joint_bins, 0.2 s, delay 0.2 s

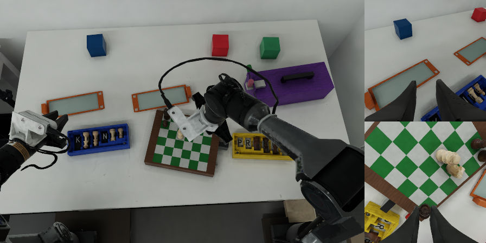R joints 37 102 -72 1 56 -86, 288 -76 92, 12 7 -99, 84 52 14, 12. L joints 37 89 -25 85 -55 -40, 315 316 113, 79 -40 -47, -44 -90 3, 23. Camera 0 -1 853, 37 -1 -93, -3 -100 0

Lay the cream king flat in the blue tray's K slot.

133 124 136 113 127 134 0 110 123 135 113 134 132 69
